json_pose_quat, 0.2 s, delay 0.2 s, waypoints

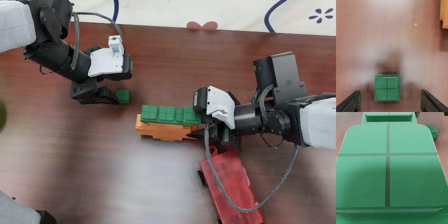R 236 -22 55, 2 85 -53, 100 -3 -1, 29. L 319 152 53, 3 -52 -86, -100 -9 2, 57. Camera 54 4 566, 39 5 -92, 6 -100 -3
{"right": {"position": [0.236, -0.022, 0.055], "rotation": [0.340, -0.630, -0.608, -0.343], "gripper": 0.029}, "left": {"position": [0.319, 0.152, 0.053], "rotation": [0.188, 0.711, -0.650, 0.192], "gripper": 0.057}}

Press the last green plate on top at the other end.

{"right": {"rotation": [0.337, -0.630, -0.610, -0.343], "gripper": 0.000}, "left": {"position": [0.315, 0.142, 0.015], "rotation": [0.203, 0.712, -0.649, 0.177], "gripper": 0.058}}
